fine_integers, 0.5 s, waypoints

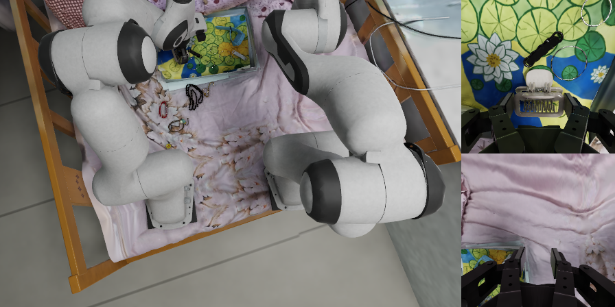R 340 -249 274, 0 0 -100, -100 4 0, 34. L 490 122 46, -4 17 -98, -98 -19 0, 63. Camera -102 9 1214, 15 -2 -99, -14 -99 0
34027,-24889,27445,-21747,22658,19,3380,49004,12167,4575,-23268,19300,2120,6292

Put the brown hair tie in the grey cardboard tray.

34028,-24890,27445,-21776,22640,28,3362,46938,12260,8487,-23594,18741,2337,7016
